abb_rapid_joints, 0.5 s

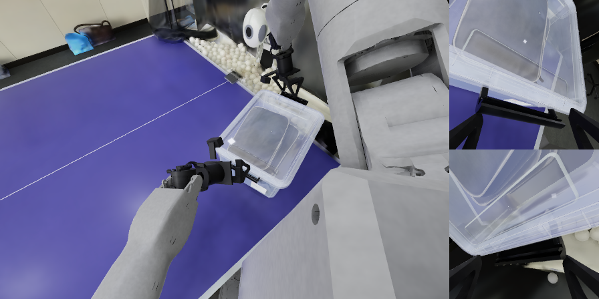R joints 32 -125 67 91 -76 9 49, 14 -751 206, -37 28 -89, 39 -82 -42, 90. L joints 58 3 -98 -96 84 45 11, 183 -357 196, -56 -58 -59, -79 18 58, 90. Torso joints -255. Base. Head -80 56. Camera 168 -49 775, 9 -54 -84, -99 -17 0
T_ROB_R: MoveAbsJ [32.3,-125.4,67.1,91.5,-75.6,8.9,48.9], vmax, fine, tool0;
T_ROB_R: g_MoveTo 89.8;
T_ROB_L: MoveAbsJ [58.2,2.8,-98.5,-96.2,84.1,44.8,10.9], vmax, fine, tool0;
T_ROB_L: g_MoveTo 89.9;
Set_torso [-255.3];
Set_base [0.0,0.0,0.0];
Set_head [-80.1,56.4];

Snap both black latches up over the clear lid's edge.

T_ROB_R: MoveAbsJ [32.7,-124.0,66.5,88.9,-82.0,2.4,54.6], vmax, fine, tool0;
T_ROB_R: g_MoveTo 89.4;
T_ROB_L: MoveAbsJ [60.3,2.8,-100.8,-98.7,79.0,42.4,12.3], vmax, fine, tool0;
T_ROB_L: g_MoveTo 89.4;
